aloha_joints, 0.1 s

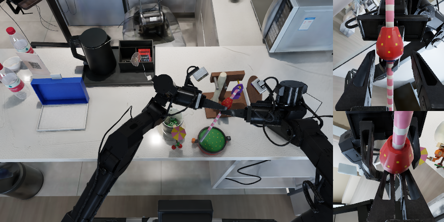R joints 5 99 -75 10 67 26, 338 -142 299, 20 95 -24, 44 -31 -84, 7. L joints -38 145 -122 -46 -73 -78, 352 -135 307, -34 -94 9, -48 25 84, 41. Camera 2 28 918, 48 1 -88, 1 -100 0
[-0.657, 2.533, -2.132, -0.796, -1.270, -1.360, 0.41, 0.096, 1.727, -1.309, 0.181, 1.171, 0.460, 0.07]

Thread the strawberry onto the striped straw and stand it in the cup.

[-0.655, 2.536, -2.128, -0.809, -1.262, -1.365, 0.41, 0.108, 1.730, -1.314, 0.195, 1.176, 0.453, 0.00]
